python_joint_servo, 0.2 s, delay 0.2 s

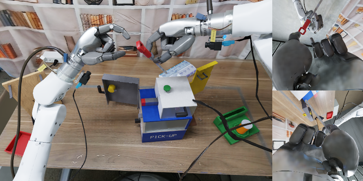R joints -6 -36 -25 -107 4 -8 68, 501 18 445, -31 50 -81, -86 -50 2, 5, tips -47 -150 232, -46 -161 231, -21 -135 138, -1 -137 134, 13 -143 127. L joints 41 28 5 -98 -30 -27 -36, 496 99 498, -26 -96 2, 92 -24 32, 40, tips -67 141 219, -66 191 219, -33 154 123, -15 157 118, 1 164 112. Camera 107 65 789, 63 0 -78, 0 -100 0
right.servo_j([-0.102, -0.624, -0.440, -1.870, 0.062, -0.133, 1.185])
right.gripper.move(0.005)
right.move_thumb(-0.047, -0.150, 0.232)
right.move_index(-0.046, -0.161, 0.231)
right.move_middle(-0.021, -0.135, 0.138)
right.move_ring(-0.001, -0.137, 0.134)
right.move_little(0.013, -0.143, 0.127)
left.servo_j([0.711, 0.486, 0.085, -1.708, -0.518, -0.478, -0.621])
left.gripper.move(0.040)
left.move_thumb(-0.067, 0.141, 0.219)
left.move_index(-0.066, 0.191, 0.219)
left.move_middle(-0.033, 0.154, 0.123)
left.move_ring(-0.015, 0.157, 0.118)
left.move_little(0.001, 0.164, 0.112)

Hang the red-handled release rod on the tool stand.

right.servo_j([0.000, -0.629, -0.557, -1.737, 0.216, -0.110, 1.190])
right.gripper.move(0.000)
right.move_thumb(-0.047, -0.149, 0.232)
left.gripper.move(0.042)
left.move_index(-0.066, 0.190, 0.219)
